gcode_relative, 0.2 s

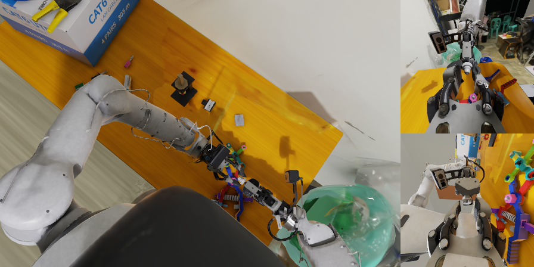R 321 -59 162, -1 100 -8, 14 -8 -99, 31. L 320 -34 160, 1 -100 6, -99 -2 -14, 20. Camera 182 20 1039, 19 16 -97, 63 -78 0

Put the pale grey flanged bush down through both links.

T1 G91 G1 X0.2 Y4.0 Z-0.9 A0.0 B-0.1 C-0.1 S28.5
T2 G91 G1 X0.0 Y0.0 Z0.0 A0.0 B0.0 C0.0 S8.5
